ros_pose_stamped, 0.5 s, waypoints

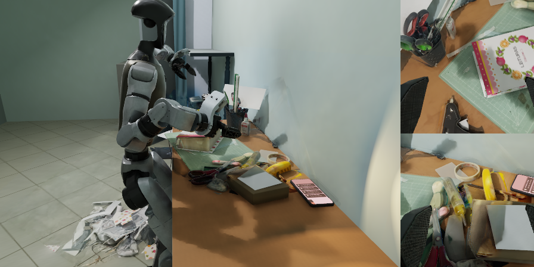R 238 -242 195, 79 51 -35, 50 -86 -12, 77. L 168 331 279, 66 -43 -62, -60 -79 -9, 82. Camera 82 -965 430, 10 94 -32, 99 -10 0
right_pose: {position: {x: 0.2381, y: -0.2421, z: 0.1952}, orientation: {x: -0.800, y: -0.178, z: -0.537, w: 0.197}}
right_gripper: {position: 0.0774}
left_pose: {position: {x: 0.1676, y: 0.3311, z: 0.2789}, orientation: {x: 0.846, y: -0.307, z: 0.425, w: 0.100}}
left_gripper: {position: 0.0822}

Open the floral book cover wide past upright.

right_pose: {position: {x: 0.2408, y: -0.1655, z: 0.1704}, orientation: {x: -0.810, y: -0.246, z: -0.425, w: 0.321}}
right_gripper: {position: 0.0674}
left_pose: {position: {x: 0.1777, y: 0.3045, z: 0.2556}, orientation: {x: 0.785, y: -0.491, z: 0.377, w: 0.025}}
left_gripper: {position: 0.0757}
